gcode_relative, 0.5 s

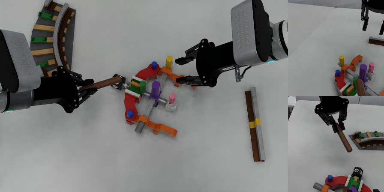R 387 -66 200, 7 71 -70, 100 -1 9, 33. L 361 123 177, 35 -66 -67, -92 -39 -9, 12. Camera 110 14 790, 35 0 -93, 0 -100 0

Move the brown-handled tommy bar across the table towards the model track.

T1 G91 G1 X0.0 Y0.0 Z0.0 A0.0 B0.0 C0.0 S34.3
T2 G91 G1 X-12.6 Y47.3 Z-35.3 A-3.7 B-0.8 C13.4 S0.0
